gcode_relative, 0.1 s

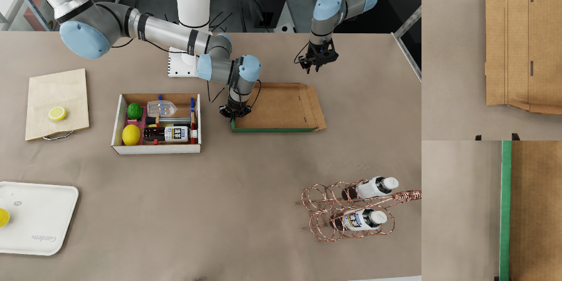R 383 156 21, 0 -1 -100, 1 100 -1, 10. L 186 533 105, 0 30 -95, -1 -95 -30, 36. Camera 855 -9 799, -43 7 -90, 6 100 5

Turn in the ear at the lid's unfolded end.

T1 G91 G1 X0.0 Y0.0 Z0.0 A0.0 B0.0 C0.0 S0.0
T2 G91 G1 X-0.8 Y1.8 Z-15.1 A-0.1 B-0.1 C-0.2 S35.9
